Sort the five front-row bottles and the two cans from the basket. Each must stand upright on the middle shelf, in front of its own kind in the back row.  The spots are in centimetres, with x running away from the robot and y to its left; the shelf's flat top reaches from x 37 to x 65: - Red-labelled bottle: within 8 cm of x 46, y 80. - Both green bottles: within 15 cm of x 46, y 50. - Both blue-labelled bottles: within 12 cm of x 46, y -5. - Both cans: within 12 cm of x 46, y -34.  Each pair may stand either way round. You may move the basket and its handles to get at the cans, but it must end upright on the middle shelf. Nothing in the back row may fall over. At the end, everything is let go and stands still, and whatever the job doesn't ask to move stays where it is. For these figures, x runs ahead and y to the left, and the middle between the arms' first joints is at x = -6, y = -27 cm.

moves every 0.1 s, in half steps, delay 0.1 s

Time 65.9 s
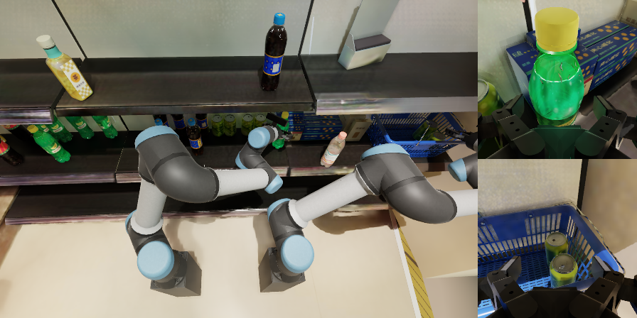C555 R746687416523551583596500474085 L558709437548557567582500442084

L506504513500500502460
L501504504500500502460
L496504503500500500460
L498504500500500500460
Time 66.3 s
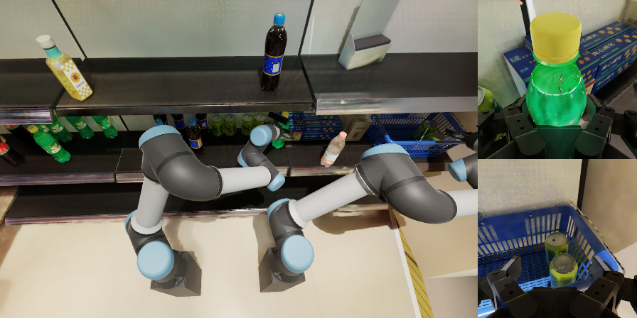C555 R746687416523551583596500474085 L559709439547557567581500442059

L498504500500500500460
L498504500500500502460
L498504500498500500460
hold
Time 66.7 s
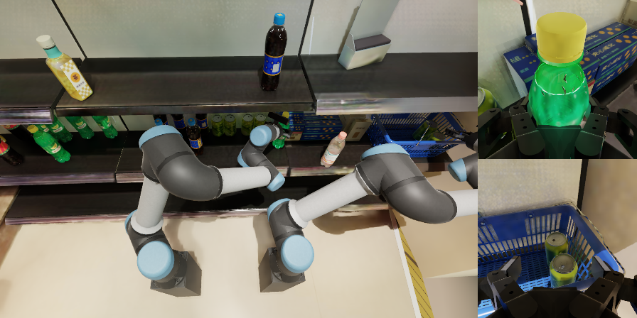C555 R746687416523551583596500474085 L559709439548557567581500442058

hold
hold
hold
L497488496
L495474495
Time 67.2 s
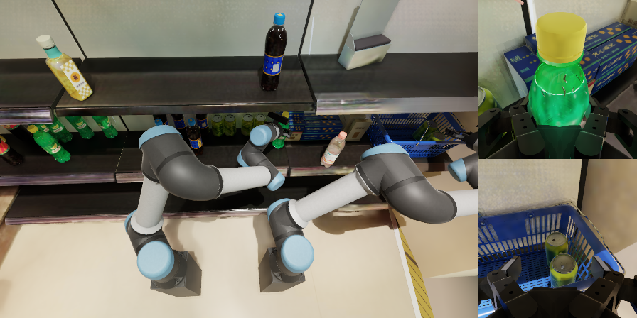C555 R746687416523551583596500474085 L559709439548557567581500442058

L481458475
L470448455
L459442438
L459440438
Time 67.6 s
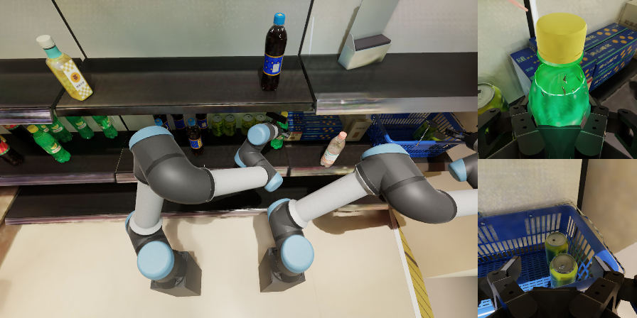C555 R746687416523551583596500474085 L554702432547559566581500442058

L457440439
L457438439
L457438439
L459440438
